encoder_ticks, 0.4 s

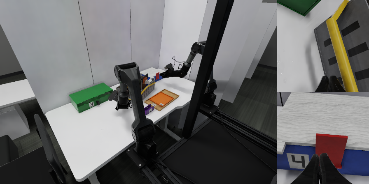R joints -5 112 -34 -13 -52 1, 437 -318 103, 93 8 -36, 10 -99 4, 0. L joints -14 115 -35 22 -49 -55, 396 151 59, 74 -46 -49, -3 -75 66, 0. Camera -306 599 662, 64 -55 -54, -65 -76 0
1991,3318,1662,1895,1453,2054,0,1892,3359,1651,2303,1488,1424,0

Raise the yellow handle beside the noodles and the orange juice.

1916,3380,1741,1623,1325,2089,0,1873,3405,1597,2278,1507,1425,0
